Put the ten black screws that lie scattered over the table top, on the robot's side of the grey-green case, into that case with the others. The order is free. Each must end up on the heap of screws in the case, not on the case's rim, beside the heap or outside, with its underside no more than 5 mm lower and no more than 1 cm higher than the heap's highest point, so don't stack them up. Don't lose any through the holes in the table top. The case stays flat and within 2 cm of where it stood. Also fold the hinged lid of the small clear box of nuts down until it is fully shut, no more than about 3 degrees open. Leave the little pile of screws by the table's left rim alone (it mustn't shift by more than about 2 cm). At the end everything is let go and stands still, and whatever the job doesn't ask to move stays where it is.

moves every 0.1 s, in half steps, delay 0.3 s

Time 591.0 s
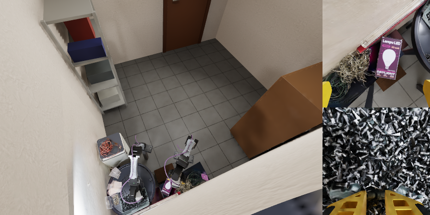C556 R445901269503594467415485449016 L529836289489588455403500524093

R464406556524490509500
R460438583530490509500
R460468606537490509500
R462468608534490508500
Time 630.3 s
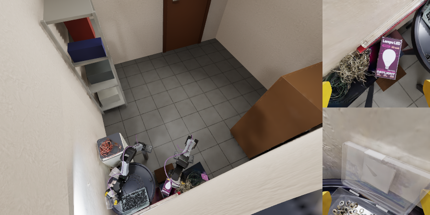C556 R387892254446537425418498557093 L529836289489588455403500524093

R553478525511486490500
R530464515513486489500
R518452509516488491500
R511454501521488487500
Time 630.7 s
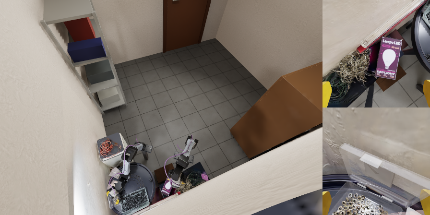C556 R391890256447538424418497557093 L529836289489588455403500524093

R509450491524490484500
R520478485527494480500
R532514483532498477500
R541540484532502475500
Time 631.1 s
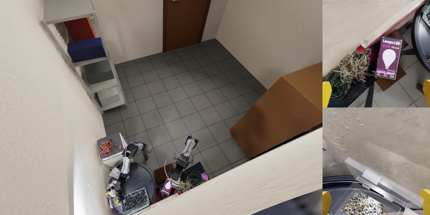C556 R391882254450544425416497554093 L529836289489588455403500524093

R547564484528506472500
R554586492526510470500
R552590506524514471500
R548584524520520472500
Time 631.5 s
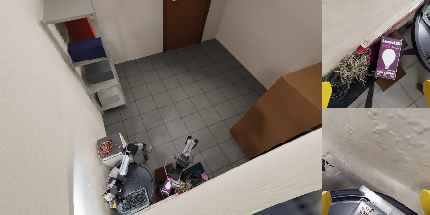C556 R392875248453550427416501554093 L529836289489588455403500524093

R545576534516522473500
R544574538515522474500
R553582544516520472500
R556596549519516468500
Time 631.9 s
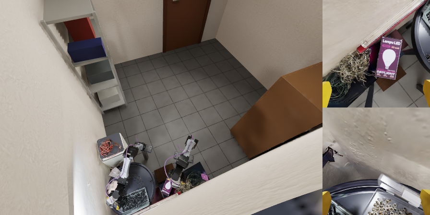C556 R397881247454557431420507559093 L529836289489588455403500524093

R558608552525514466500
R552608554528510470500
R550618555530506471500
R551626557534502474500
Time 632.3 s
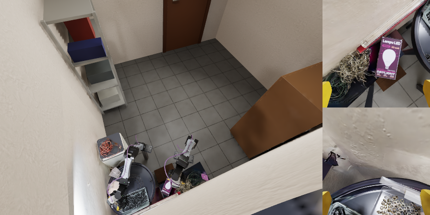C556 R400881247451555433426515566093 L529836289489588455403500524093

R548626556536500475500
R546626556536498475500
R546630556538498475500
R544630557539498477500
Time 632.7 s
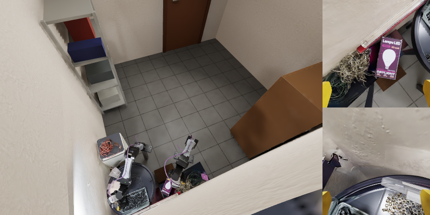C556 R401881247450555433429519568093 L529836289489588455403500524093

R544630557539496477500
R544630557539496477500
R544630557539496477500
R544630557539496477500
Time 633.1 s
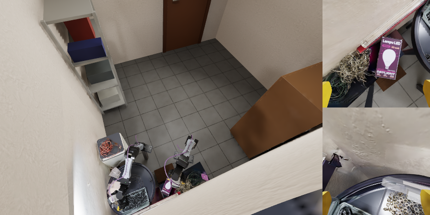C556 R401881247450555433430520568093 L529836289489588455403500524093

R544630557540496476500
R544630557540496476500
R544630557540496476500
R542630558540496476500
R544630557540496476500
R544630557540496476500
R544630557540496476500
R542630558540496476500
R500500500500500500500
hold
R503504501
R508508499
R508508499
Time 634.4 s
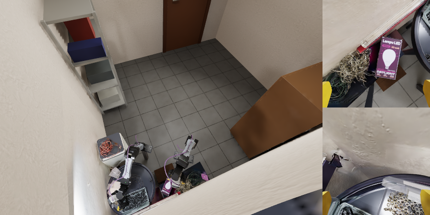C556 R401881246450554432430520568093 L529836289489588455403500524093

R509508501
R508480504502494499500
R507452508501492502500
R496454508506486506500
R483460512513482508500
R472486516520480508500
R468516519527478506500
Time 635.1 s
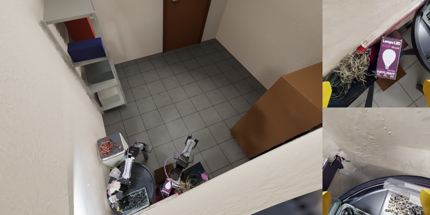C556 R401880246450553431429520567093 L529836289489588455403500524093

R482544521530478503500
R496568518534478499500
R519588519532482496500
R536600520533486491500
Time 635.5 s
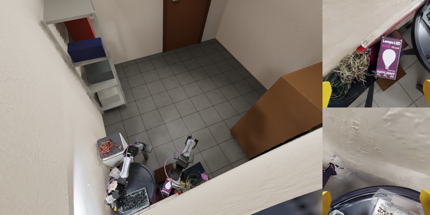C556 R393877247451554432424512564093 L529836289489588455403500524093

R546588523527490491500
R553578525523492492500
R558574527517498488500
R564568527513504483500
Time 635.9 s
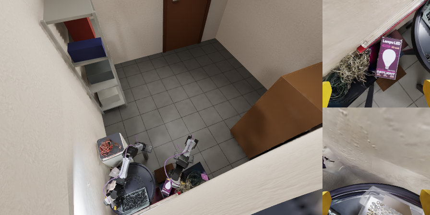C556 R393882247453558434422507562093 L529836289489588455403500524093

R560558528508510480500
R553550531506514479500
R546554535508516478500
R539554535510518480500
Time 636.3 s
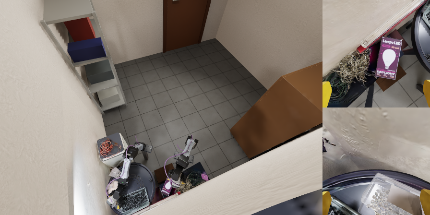C556 R399888249457563435421508561093 L529836289489588455403500524093

R532546532509514484500
R527550531513510487500
R524558534516508491500
R524562534518506492500
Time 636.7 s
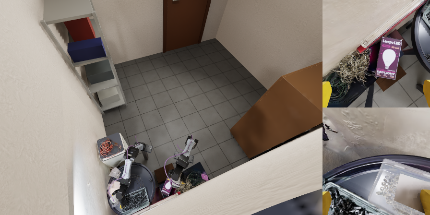C556 R404892250459566437426516565093 L529836289489588455403500524093

R525566536518504492500
R524568534519504494500
R524568534519504494500
R517562526515504495500
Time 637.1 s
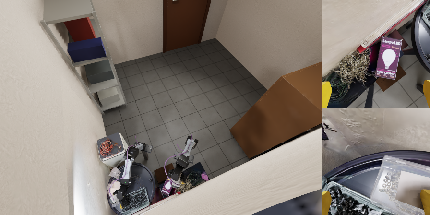C556 R405893250459566437428519567093 L529836289489588455403500524093

R511560521513504494500
R509556520511502494500
R509552520511502496500
R509548522511502496500
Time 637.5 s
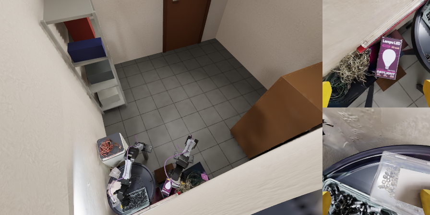C556 R405895251460567438429520568093 L529836289489588455403500524093

R512548523511502496500
R510548524511502496500
R510548524513502496500
R510548524513502496500
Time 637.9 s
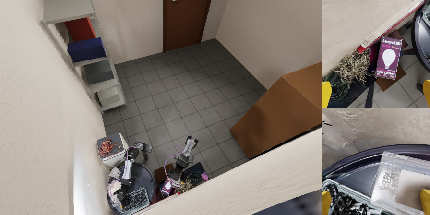C556 R405895251459567438429520568093 L529836289489588455403500524093

R510548524513502496500
R510548524513502496500
R510548524513502496500
R510548524513502496500
R510544524511502496500
R510544524513502496500
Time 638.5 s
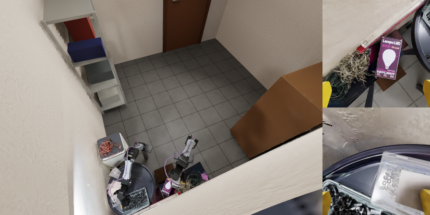C556 R405896251460567438429520568093 L529836289489588455403500524093

R512542523513500496500
R512542523515500495500
R512542523515500495500
R512512523515500493500
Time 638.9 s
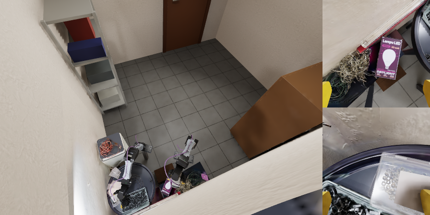C556 R405896251458566437430521568093 L529836289489588455403500524093

R511480521515500495500
R520450535518496496500
R528418547516490499500
R545392571516484505500
R558368580510476511500
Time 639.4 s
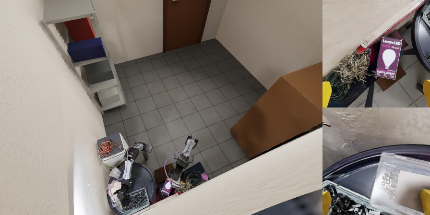C556 R405896252459568439430519569093 L529836289489588455403500524093

R558390573508476512500
R546426556508478510500
R529464543509484508500
R522482539511486507500
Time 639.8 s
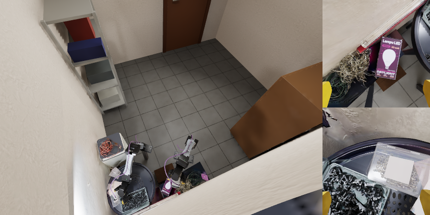C556 R411882261461570440425514565093 L529836289489588455403500524093

R522474535508488506500
R522456528502488506500
R523446524498488507500
R521448525498488507500
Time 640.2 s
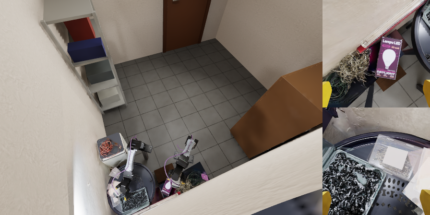C556 R413882265462572442423510563093 L529836289489588455403500524093

R520456521499490504500
R516464518499492504500
R513466515499492503500
R513466515499492503500
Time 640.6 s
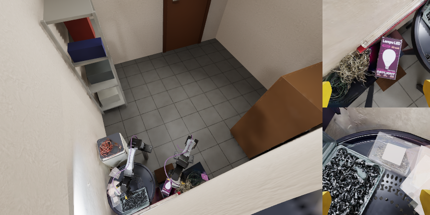C556 R414880268462572441421508561093 L529836289489588455403500524093

R513464513497492503500
R513464513497494503500
R512462511497494503500
R513460508497494503500
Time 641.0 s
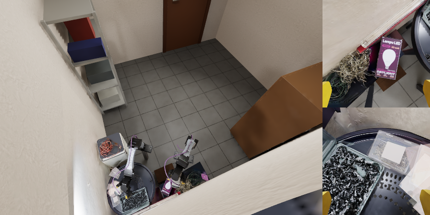C556 R415880268463572442421507560093 L529836289489588455403500524093

R513460508497494503500
R513460508497494503500
R511460509497494503500
R511460509497494503500
R508462506495494504500
R508470506497494503500
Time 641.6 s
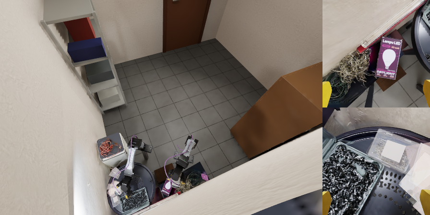C556 R415881269463573442420507560093 L529836289489588455403500524093

R508472504497496503500
R508474504
R508472504
R506472504
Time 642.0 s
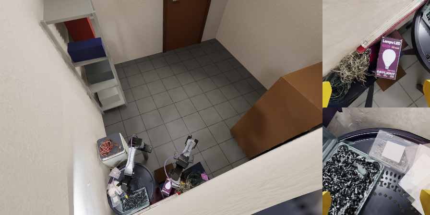C556 R415879269463572442420507560093 L529836289489588455403500524093

R506472504
R506472504
R506472504
R506472504
R506476504
R503484503
R501496502
hold
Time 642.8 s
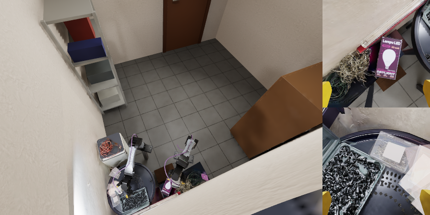C556 R416877269463571440419507559093 L529836289489588455403500524093

hold
R498500501
R494498502
R494496500499502503500
R494496500
R493496498
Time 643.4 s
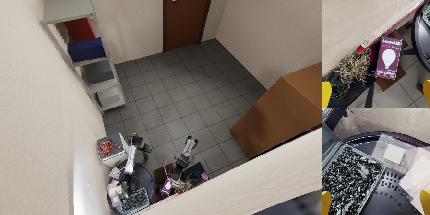C556 R416876270463571440419507558093 L529836289489588455403500524093

R493496498
R493496498
R493496498
R493496498
R494496500
R494496500
R496496499
R495496497
R495496497
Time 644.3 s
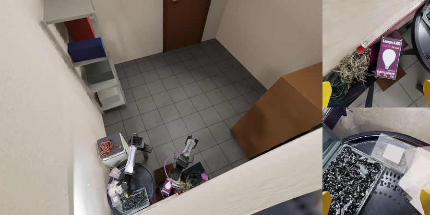C556 R416876270463571440419507558093 L529836289489588455403500524093

R496496499
R496496499
R496496499
R495496497
R496496499
R496496499
R496496499
R495496497
R496498499
R497498499
R497498499
R495498497
R497498497
R497498497
R497498497
R497498497
R497498497
R497498497
R497498499
R497498499
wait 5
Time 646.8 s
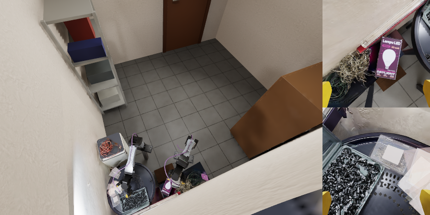C556 R416875269462570440419507559093 L529836289489588455403500524093

done
